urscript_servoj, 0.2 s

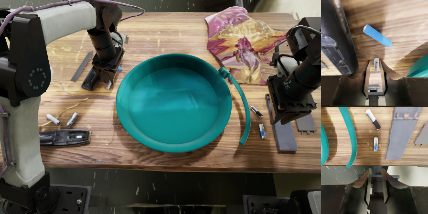R joints 5 89 64 -65 0 3, 225 -287 100, 0 0 -100, 4 -100 0, 22. L joints -14 132 102 -61 0 -1, 389 212 13, -1 1 -100, -22 -97 0, 22. Camera 7 -1 599, 43 5 -90, 5 -100 -2
servoj([0.0942, 1.5565, 1.1098, -1.1276, -0.0023, 0.0504]) # right
rq_move(190) # right
servoj([-0.2421, 2.3112, 1.7863, -1.0607, 0.0012, -0.0218]) # left
rq_move(190) # left

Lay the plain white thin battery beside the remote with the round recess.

servoj([-0.2451, 2.2988, 1.7938, -1.0842, -0.0040, -0.0262]) # left
rq_move(188) # left
